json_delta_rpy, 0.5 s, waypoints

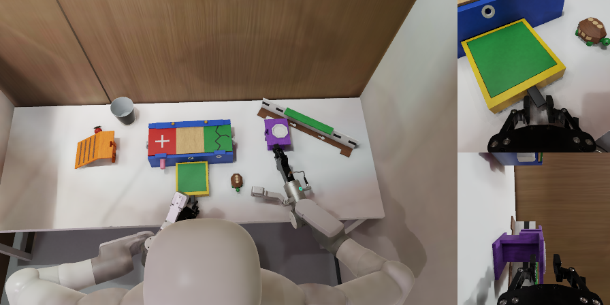R 552 -227 81, 96 28 -1, 1 1 100, 24. L 383 79 22, 75 -39 -53, -46 -89 -1, 22. Camera 1 -25 1228, 43 -2 -90, -3 -100 1

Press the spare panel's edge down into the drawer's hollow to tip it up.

{"right": {"position": {"x": -3.9, "y": 6.2, "z": 0.3}, "rotation": {"roll": -0.9, "pitch": 0.0, "yaw": 0.8}}, "left": {"position": {"x": -6.1, "y": -3.7, "z": 5.2}, "rotation": {"roll": -0.4, "pitch": 0.0, "yaw": -0.6}, "grip": 0.54}}
